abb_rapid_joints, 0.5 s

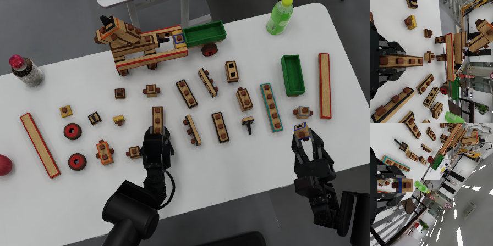R joints 8 -71 51 -123 -25 3 -65, 371 -309 170, 98 -12 -16, -1 -82 57, 31. L joints -13 22 -47 -85 38 15 29, 515 61 32, 84 -19 -50, -22 -98 0, 31. Camera 239 46 1045, 27 -7 -96, -25 -97 0
T_ROB_R: MoveAbsJ [8.4,-70.9,50.5,-122.5,-25.3,2.6,-64.8], vmax, fine, tool0;
T_ROB_R: g_MoveTo 31.1;
T_ROB_L: MoveAbsJ [-13.3,21.6,-47.2,-85.0,38.2,15.0,29.4], vmax, fine, tool0;
T_ROB_L: g_MoveTo 31.3;

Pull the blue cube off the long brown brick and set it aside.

T_ROB_R: MoveAbsJ [15.0,-76.9,48.6,-119.3,-45.6,-13.9,-60.6], vmax, fine, tool0;
T_ROB_R: g_MoveTo 0.0;
T_ROB_L: g_MoveTo 0.0;
